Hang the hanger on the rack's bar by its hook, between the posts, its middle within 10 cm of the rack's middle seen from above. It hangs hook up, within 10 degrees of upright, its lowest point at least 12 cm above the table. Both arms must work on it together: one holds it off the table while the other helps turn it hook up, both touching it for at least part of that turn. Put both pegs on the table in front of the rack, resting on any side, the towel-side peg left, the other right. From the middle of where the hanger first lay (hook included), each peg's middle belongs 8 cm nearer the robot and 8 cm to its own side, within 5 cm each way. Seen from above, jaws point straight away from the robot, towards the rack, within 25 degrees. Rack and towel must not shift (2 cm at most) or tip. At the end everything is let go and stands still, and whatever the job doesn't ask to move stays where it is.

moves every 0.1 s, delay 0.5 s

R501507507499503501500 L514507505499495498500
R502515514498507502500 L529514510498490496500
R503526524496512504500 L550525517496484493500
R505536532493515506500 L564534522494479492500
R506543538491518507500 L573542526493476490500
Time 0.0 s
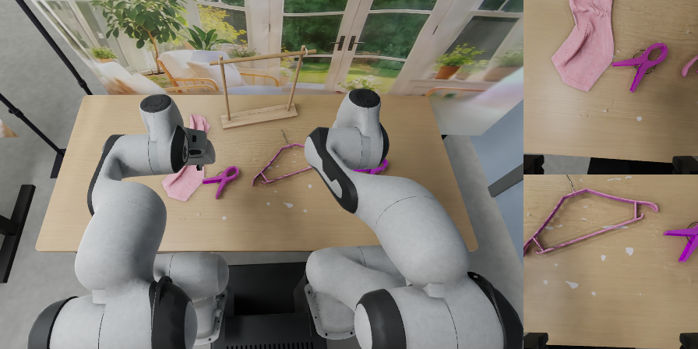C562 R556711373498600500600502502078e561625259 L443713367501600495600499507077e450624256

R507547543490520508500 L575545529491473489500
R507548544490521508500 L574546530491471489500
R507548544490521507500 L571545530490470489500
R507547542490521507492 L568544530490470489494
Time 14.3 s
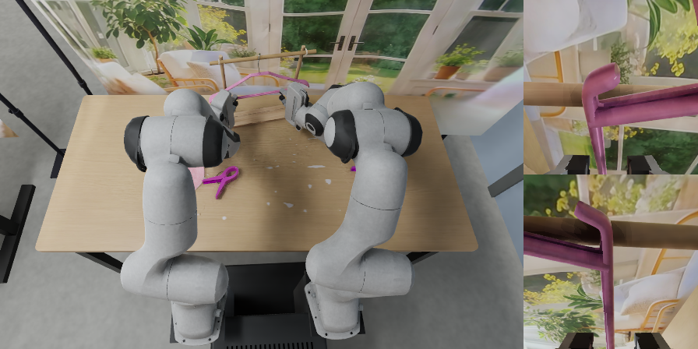C562 R519745470432500573500600501024e564653358 L477744461552499585500400499022e454647349

R510498464497499496500 L503498457504513514500
R515497458494498491500 L499494457506518519500
R518496454491497486500 L495491458507520521500
R522496453488497482505 L493491460507521522500
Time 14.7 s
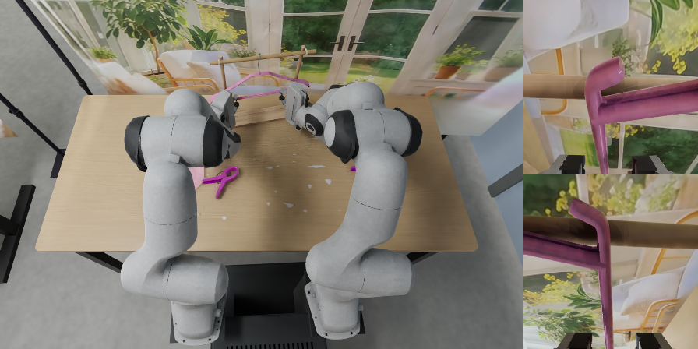C562 R519745469432500573500600500031e564652358 L478746460553500585500400500033e455647349

R525496453486496481505 L494493461507521523500
R527496453485496481505 L494496462507521523500
R529498454484496481500 L494498463506521524500
R531500455484496481500 L493499464506521524505
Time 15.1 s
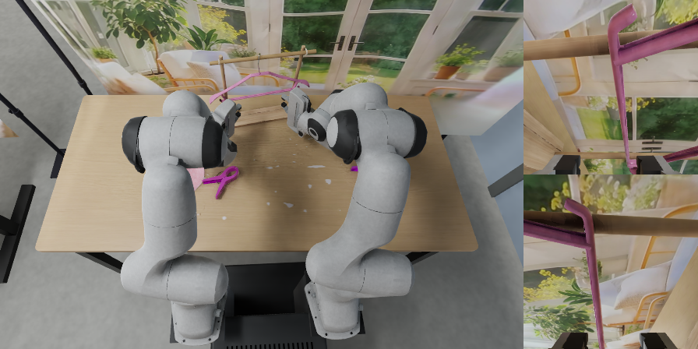C562 R522748461431508572505600494031e564648354 L480748450566509575517402497033e454644347

R532501455484496481500 L492499465506521524505
R534502456485496481505 L491499466506521524505
R535503457485497481505 L490500466506522524500
R537504457485497482505 L488501466506522523500
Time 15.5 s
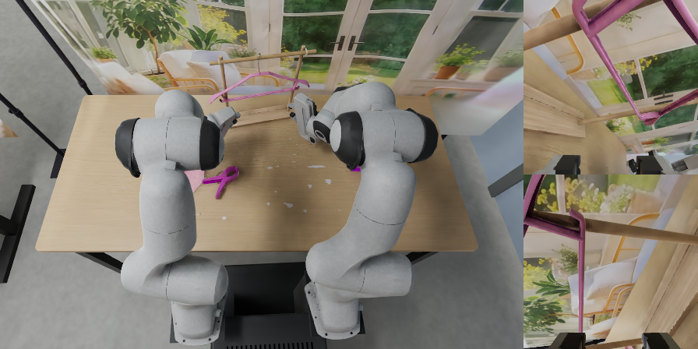C562 R530749450433530567524595481034e564639347 L478749440578523559538409485033e453640343

R539504458485497482500 L487502466506522523500
R541504458485497482500 L486503467506521523500
R542504458485497482500 L486503467506521523500
R544505458485497481500 L486503466506522523500
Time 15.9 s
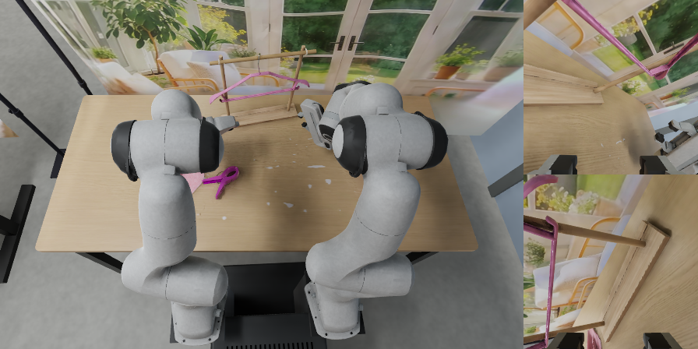C562 R542751438439555557544583467037e563633339 L475751431581544538556423469038e454637339

R544505458485497481500 L485504466506522523500
R546505458485497481500 L484504466506522523500
R546505458485497482500 L483505466506522522500
R548506458485497482500 L482505465506522522500
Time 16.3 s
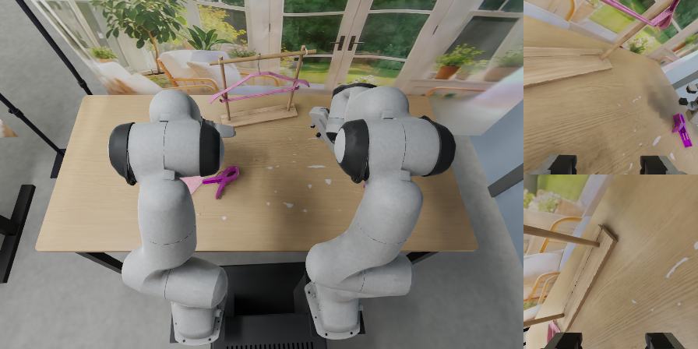C562 R556755428449573546560568457038e563630334 L470754423575562522564440452038e455634335

R548506458485497482500 L481505464506522522500
R548506458486497482500 L481506463506522522500
R548506459486497482500 L481506463505522522500
R546506460487498483500 L480506462505522522500
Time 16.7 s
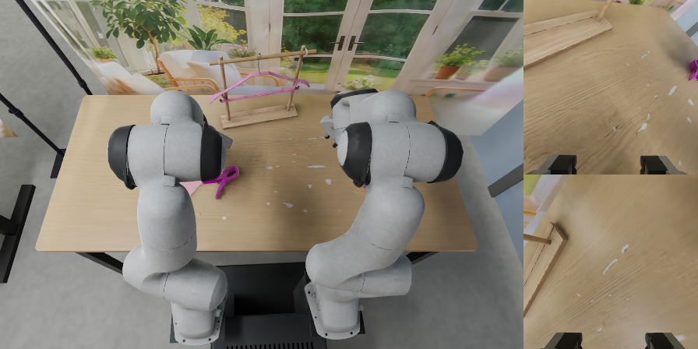C562 R569758419461586533571551451038e564628331 L466756417563577510564457436038e456632332

R544505462488498483500 L480506462505522522500
R538504466490498485500 L479506461505522522500
R533503470491498487500 L479507460505522522500
R526503475493498489500 L480507460504521522500
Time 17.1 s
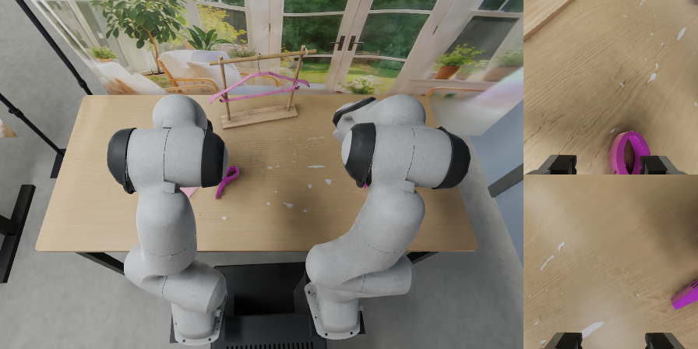C562 R588762406479596516581526448038e566627329 L459760409540592501554477419038e458630328

R522502479494498491500 L481507460504519521500
R513501487497499493500 L488503468503512514500e492491483
R506500493498499496500 L495501476502505507500e491492486
R501500497500499497500 L498498483
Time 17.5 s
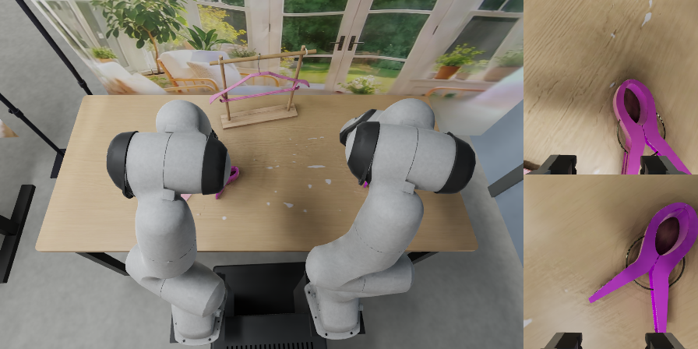C562 R600764398492600505584510447038e567627328 L454762402518598498537491408038e459628325

L499497487
L499498489500497499500
L499499489499496499500
L499499491499497499500
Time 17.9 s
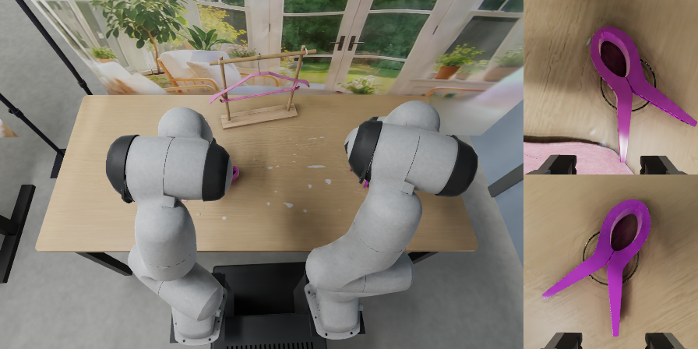C562 R606764393498600500585502448038e568627328 L449765395499600499520500402038e460627322

L499499494
L500499497
hold
hold
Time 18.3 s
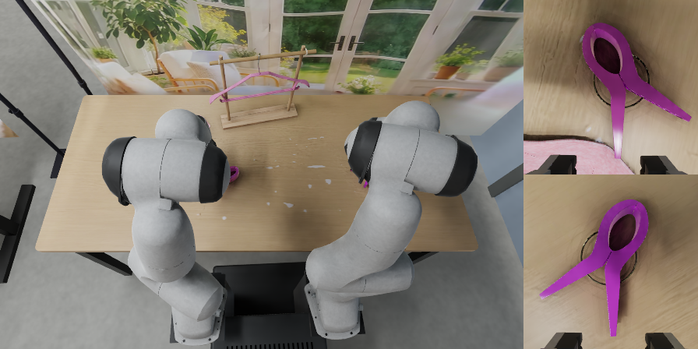C562 R606764393499600500586500448038e567627328 L449764393499600500521500402038e458626320

hold
hold
hold
hold
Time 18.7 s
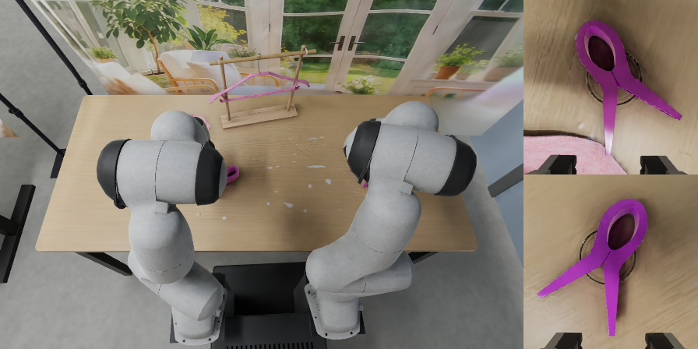C562 R606765393500600500586500448038e567627328 L449764392500600499522500403038e457625319

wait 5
R499514500 L500515501500501500495
R498527500 L500529500500502500495
R499528501 L500528501500502500495
R500535501 L498533502
R503536502 L498532505500503501500
R504535503 L498529507501503500500
R505532504 L498527507
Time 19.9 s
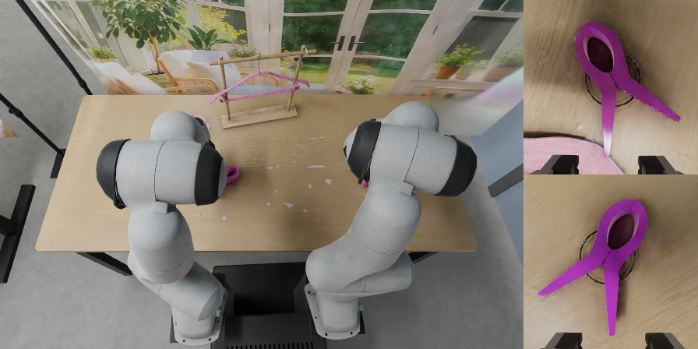C562 R605766392500600501585500448038e567628330 L450766391501600499523499403030e458626322

R506529506 L498523507
R506525507 L498519507
R505522508 L499516508
R505519508 L499512508
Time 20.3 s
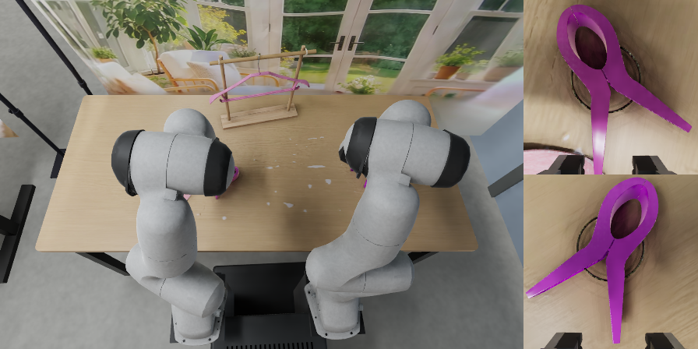C562 R604773391501600500585500448038e568630334 L450774390500600499522499402028e461630327

R504518507 L499511507
R504518507 L498511507
R504519506 L498512506
R505517506 L498510506e495508512
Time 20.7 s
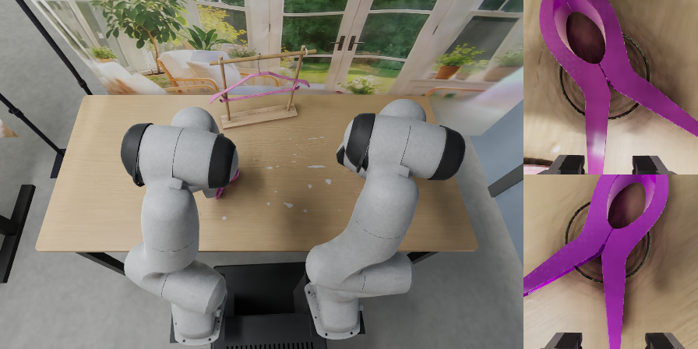C562 R604778391501600500585499448038e569633339 L450780390500600498522498402028e462633333

R505514506 L498508506e495506510
R505512506 L498505506
R504510506500499501495 L498503506501501501495
R503509506500499501495 L499502506501501501495
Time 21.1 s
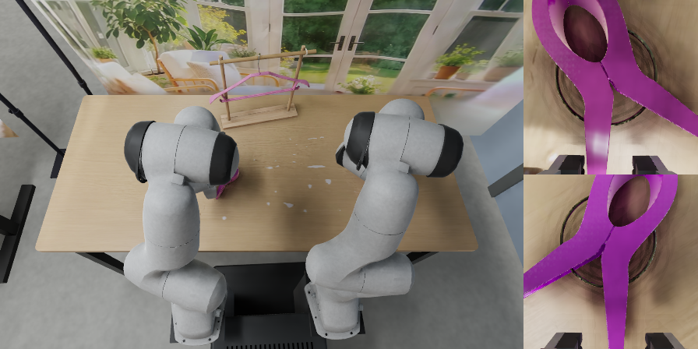C562 R604781391501600500585499448038e570635341 L450782390500600498522498402028e462635335

R503509506500499501495 L499502506501501501490
R503509505500499501490 L499502504501501501491
R502507503500499501490 L499502503501501501495
R502504502500500500490 L499502501500501500494
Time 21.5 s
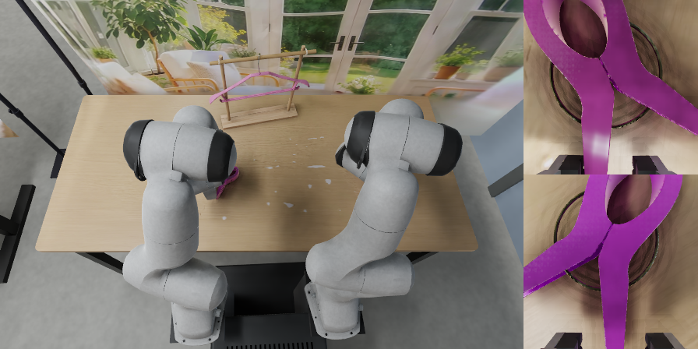C562 R604782391501600500585499448033e570637343 L450783390500600499521499402023e461636337

R501501501500500500493 L500502500500501500495
R500499500500500500491 L500502500500501500495
R499498500500500500494 L500502500500501500505
R499498499500500500495
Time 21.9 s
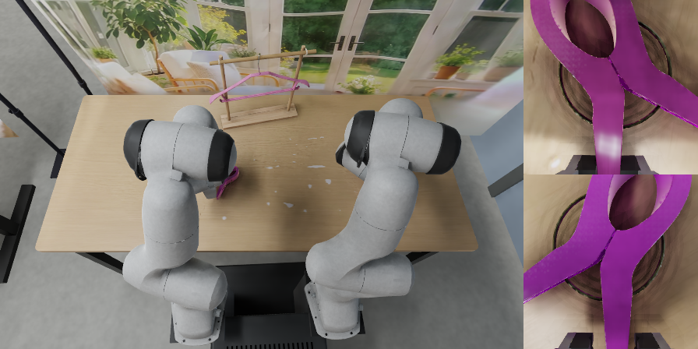C562 R605784393500600500586500449016e571638344 L450784392500600500521500402012e461636337

R499498499500500500495
R499498499500500500505
R499498499 L500502499
R499498499 L500502499
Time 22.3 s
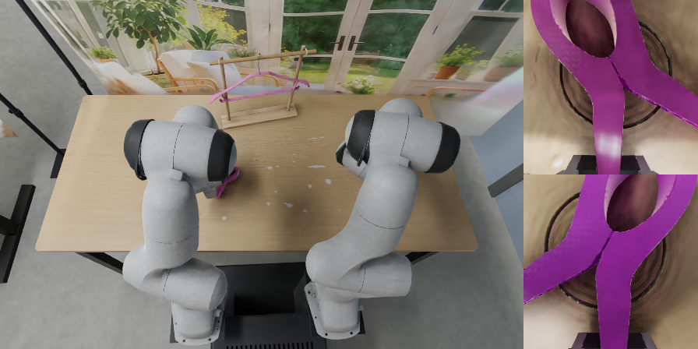C562 R605785393500600500586500449012e571639345 L450784392500600500521500402012e461636337

R499498499 L500502499
R499498499 L500502499
R499498499 L500502498
R499498499 L500502498
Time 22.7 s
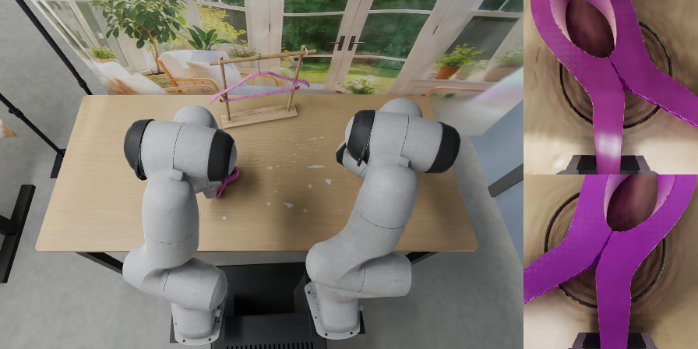C562 R605785393500600500586500449012e571639345 L450784392500600500520500402012e461637337

R499498499 L500502498
R499498499 L500502498
R499498499 L500502498
R499498499 L500502498
R499499499 L500501498
L500501498
L500501498
L500501498
L500501498
L500501498
R499488500 L502492498
R497477500 L503482498
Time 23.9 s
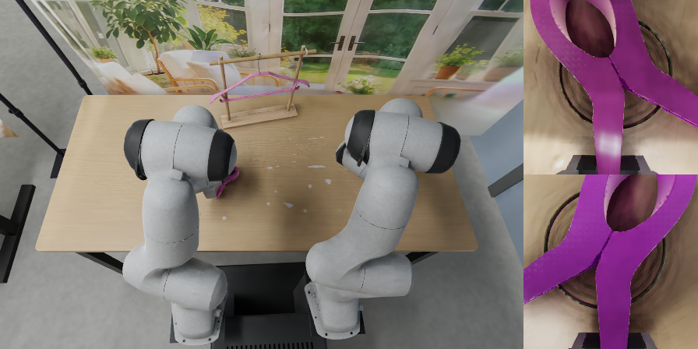C562 R605784393500600500586500449012e571638344 L450784392500600500519500402012e461637337

R490470501500493500500 L511473498499494500500
R484467501500487500500 L518464497499489500500
R477471500500481501500 L530460497500483499500
R474476498500478501500 L538460495500479498500
R471483498499475501500 L545466492500476498500
R470488498499474500500 L547471489500475498500
R467493499499473500500 L550477488499475498500
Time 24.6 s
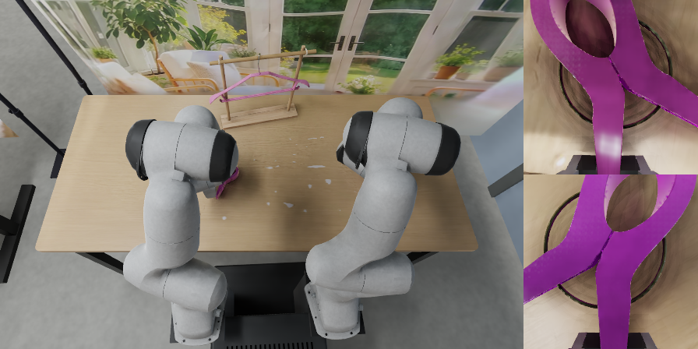C562 R604778394501600500589499454012e569635340 L450782393498600499522500402012e463636335

R464496500499473500500 L552481487499475498500
R463498501500473500500 L553484489499474498500
R463499502500473500500 L554486492499474499500
R464501502500473500500 L553489494499474499500
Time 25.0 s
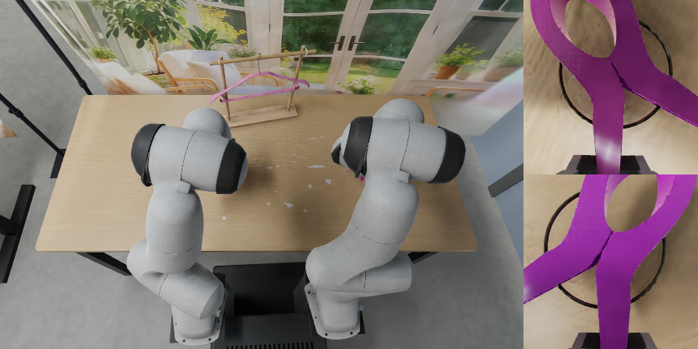C562 R596772394500600501597500475012e566630334 L462775394498600501541501409012e468633329

R466503503501473500500 L552492496499474499500e514500488
R468506503501473500500 L549497497499473499500e517504493
R470509503501473499500 L546502498499473499500
R473513504501473499500 L541507498498474499500
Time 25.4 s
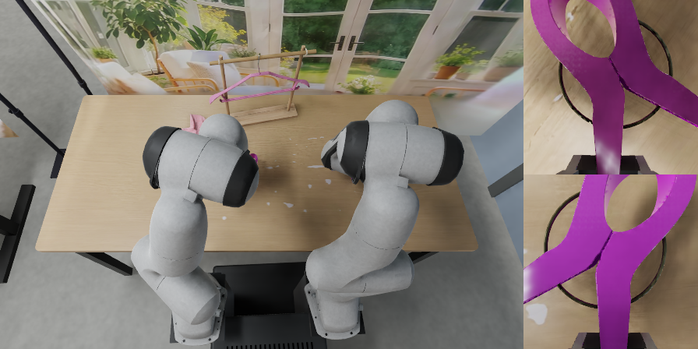C562 R584771394500600500600500501012e563628331 L478774392499600501560501420012e474632325

R476517504501473499500 L538511498498474499500
R481525504501478499500 L531515499498480500500
R485532505501484499500 L525518500499486500500
R491534505501490500500 L517516501499491500500
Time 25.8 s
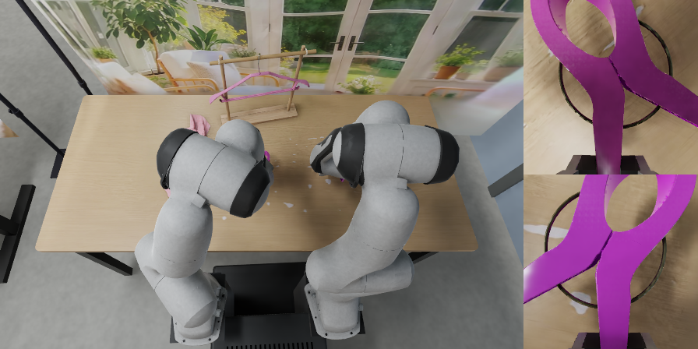C562 R572772393499600499595501530012e561628331 L495774392500600501579501438012e481634323

R495534505501494500500 L512514502500493499500
R499526507501496500500 L508505503501494499500
R502519509 L506498504501495498500
R503512510 L504498503500496499500
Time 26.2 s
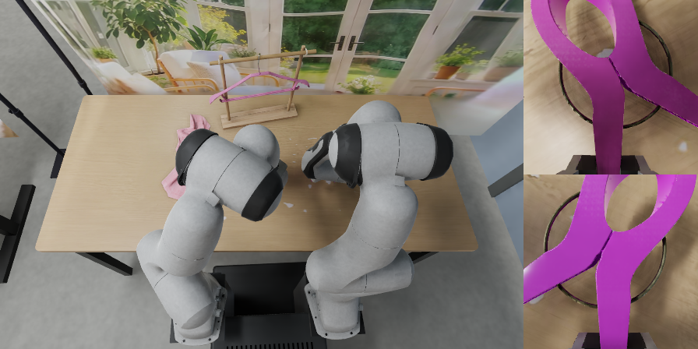C562 R566775393500600500588500547012e560630334 L502780391499600500587500451012e486638325

R502509510 L504498502500496499500
R502507509 L503498502500496499500
R502507508 L503498502500496499500
R502507506 L503498502500497499500
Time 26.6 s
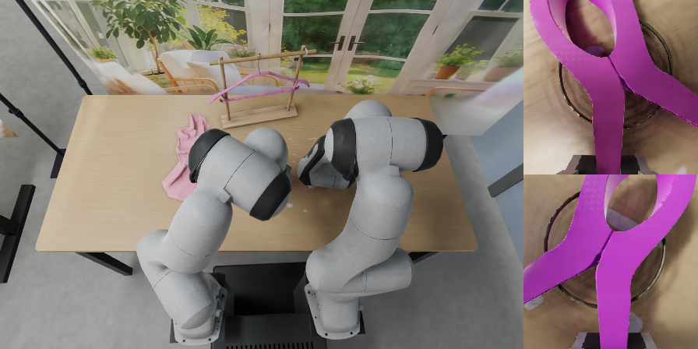C562 R564782392500600499586500551012e559633339 L504784391499600499588501453012e490641326

R502507504 L502498501
R501505502 L502498500
R499502501 L501498500
L501498499
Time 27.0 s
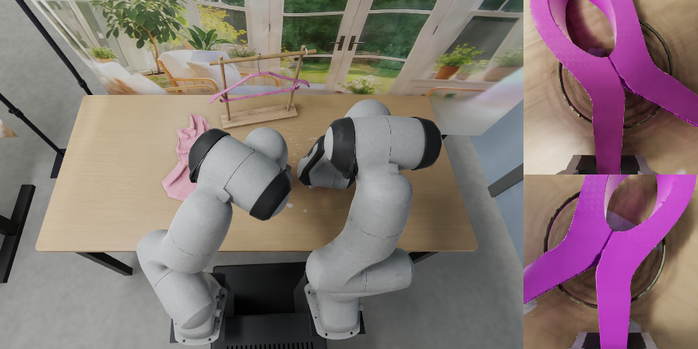C562 R565783394500600500586500552012e560634341 L505784391500600499589500454012e490641327

R499498500 L500498499
R500497500 L500498499
R500497499 L500498499
R500497499 L500498499
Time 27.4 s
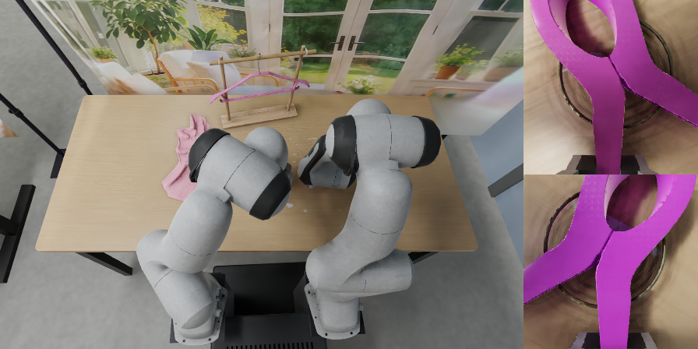C562 R565785394500600500585500552012e560636342 L505784392500600500590500456012e490642327

R500498499 L500498499
R500498499 L500498499
R500498499 L500498499
R500498499 L500498499
R500498499500501500526 L500498499500500500527
R500498499500501500526 L500498499500500500527
R500498499499500500517 L500498499500500500518
R500499498 L500498499
R500499497 L500498499
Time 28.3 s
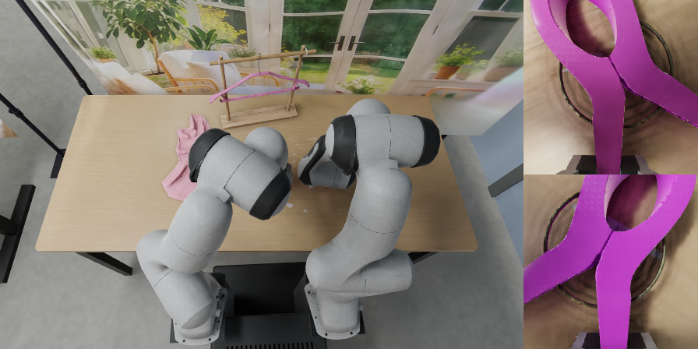C562 R565784395500600501585500552016e560636343 L505784392500600500590500456016e490642327

R500500497 L500498499
R500500497 L500498499
L500498499
hold
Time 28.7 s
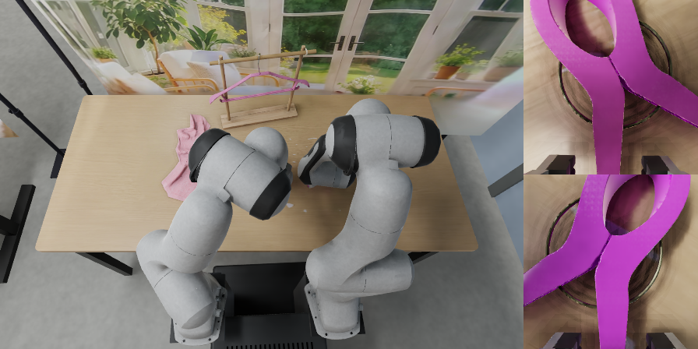C562 R565784395500600501585500552036e560636342 L505784392500600500590500456036e490642327

R499488500 L499487499
R499477500 L499476499
R500460499501501500540 L497460498500500500540
R501447497501501500540 L496447495500500501540
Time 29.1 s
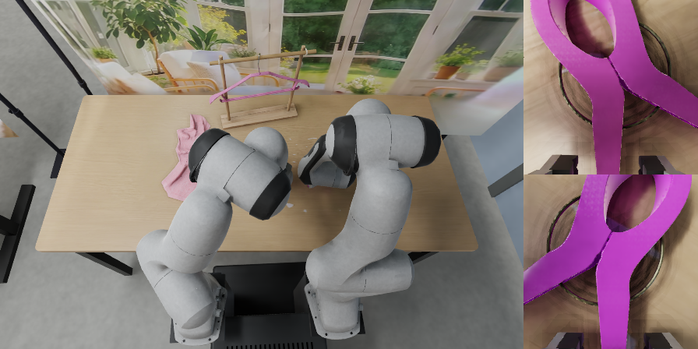C562 R565784394500600500585500552036e560635342 L505783392500600500590500456036e489641327

R504440490501501500527 L491441487500500500527
R507439483501500500506 L487440480500500500505
R511449476 L483451472
R513460472 L480462468
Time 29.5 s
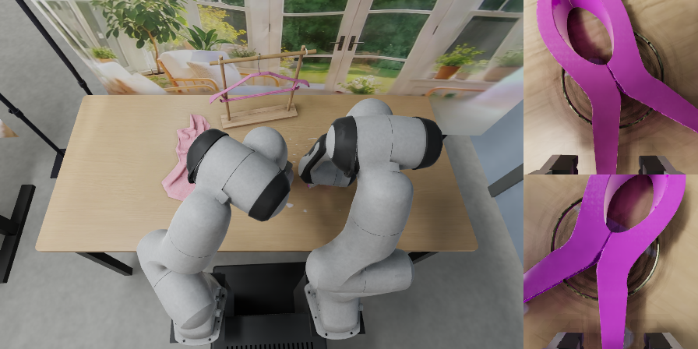C562 R565780395500600499585501553050e560632337 L506779392500600499590499456052e487638324

R509476478 L484477473
R504488486 L489489481
R501496494 L494496489
R501500498 L497500494
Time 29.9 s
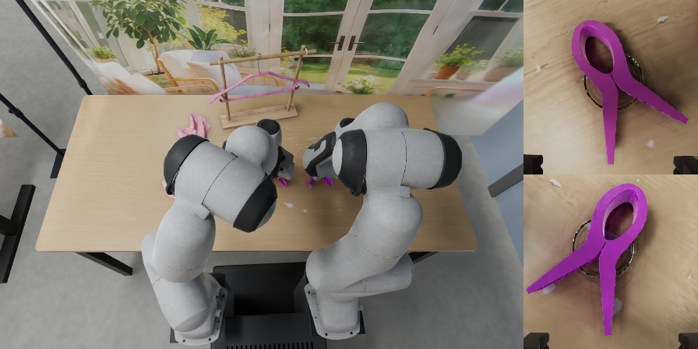C562 R568764393500600499585500552078e561624323 L504763391500600500590500456078e479630315

R502501500 L498501498
R502501501 L498501499
R502501501 L498501500
R502501502 L498500501
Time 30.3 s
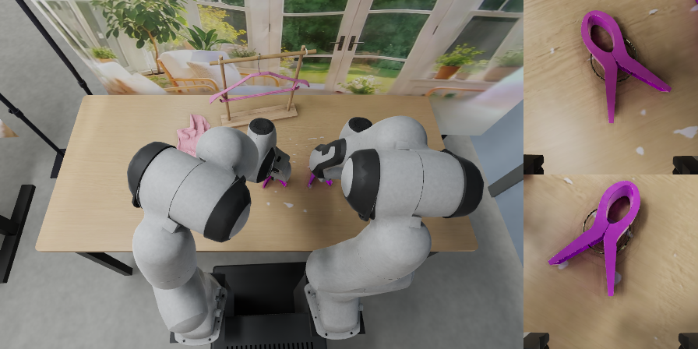C562 R570757387500600500585500552078e562620312 L501757384501600499590498456078e469624309

R501501502
R500501502
R500501502
R500501502
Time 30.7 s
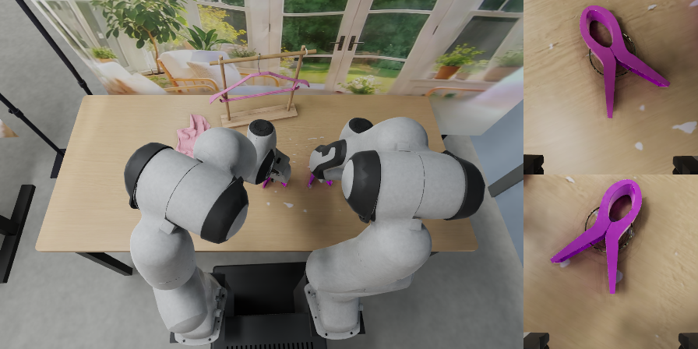C562 R570757387500600500585500552078e562620311 L501757384500600499590499456078e469624309

R500501502
R500501502
R500501502
R500501502
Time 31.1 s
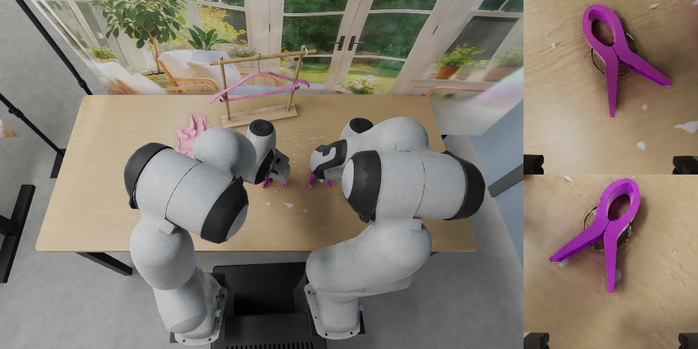C562 R570757387500600500585500552078e562620311 L500757384500600499590500456078e469624309

R500501502
hold
hold
hold
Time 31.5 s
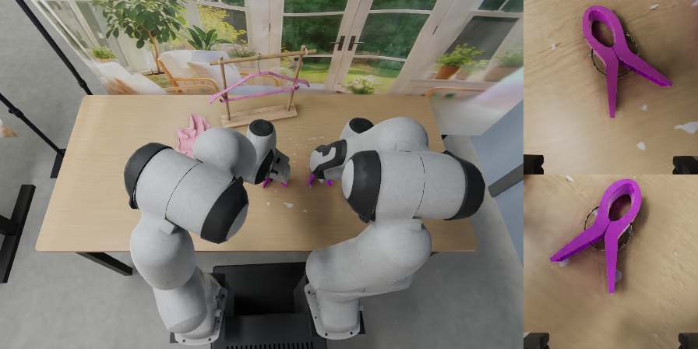C562 R570757387500600500585500552078e562620311 L500757384500600500590500456078e469624309

hold
hold
hold
hold
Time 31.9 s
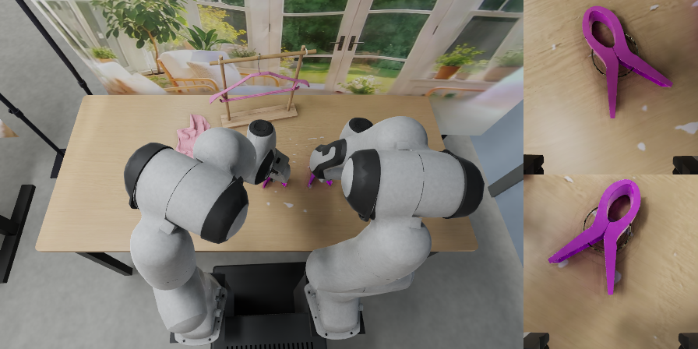C562 R570758387500600500585500552078e562620312 L500757384500600500590500456078e469624309

done
